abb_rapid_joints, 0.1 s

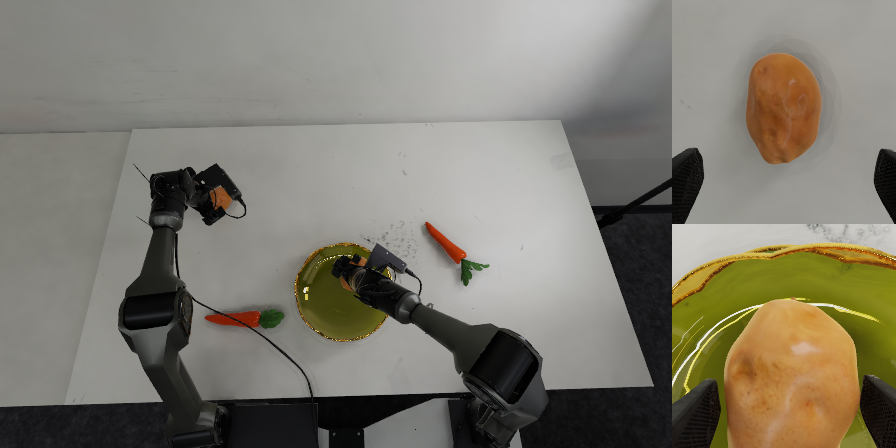R joints 46 109 -68 -21 36 95, 321 -31 56, 37 9 -93, -51 -81 -28, 78. L joints 6 125 -109 -2 58 60, 522 348 114, 36 4 -93, -75 -59 -32, 95. Camera 76 28 941, 40 -1 -91, -3 -100 0
T_ROB_R: MoveAbsJ [45.8,108.6,-67.7,-20.8,36.2,95.5], vmax, fine, tool0;
T_ROB_R: g_MoveTo 78.3;
T_ROB_L: MoveAbsJ [5.9,124.5,-108.5,-1.5,58.2,60.4], vmax, fine, tool0;
T_ROB_L: g_MoveTo 95.4;

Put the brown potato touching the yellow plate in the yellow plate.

T_ROB_R: MoveAbsJ [46.1,105.5,-68.3,-19.4,39.8,93.6], vmax, fine, tool0;
T_ROB_R: g_MoveTo 78.1;
T_ROB_L: MoveAbsJ [6.0,126.4,-108.6,-1.9,56.1,59.6], vmax, fine, tool0;
T_ROB_L: g_MoveTo 95.6;
